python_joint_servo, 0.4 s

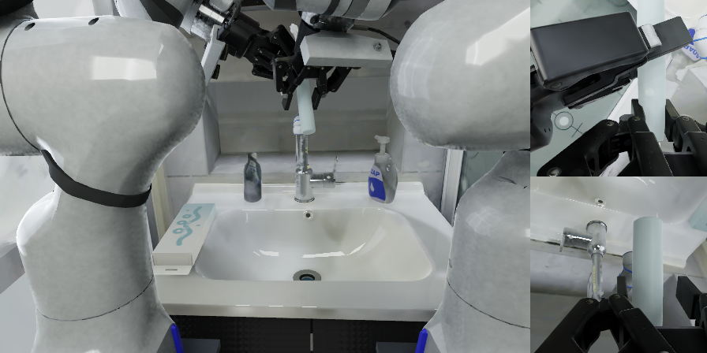R joints 17 -32 12 -166 22 166 -10, 408 -9 265, 48 24 -85, -34 94 8, 53. L joints 0 -16 -3 -144 -68 115 80, 437 -14 316, 8 -84 -54, 73 42 -54, 23. Camera -305 -6 375, 94 9 -34, 8 -100 -5
right.servo_j([0.292, -0.559, 0.214, -2.901, 0.384, 2.898, -0.181])
right.gripper.move(0.053)
left.servo_j([-0.004, -0.282, -0.056, -2.520, -1.194, 2.011, 1.395])
left.gripper.move(0.023)

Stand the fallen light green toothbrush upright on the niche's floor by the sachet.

right.servo_j([0.289, -0.559, 0.214, -2.901, 0.384, 2.898, -0.181])
right.gripper.move(0.052)
left.servo_j([-0.001, -0.283, -0.048, -2.520, -1.189, 2.008, 1.389])
left.gripper.move(0.000)
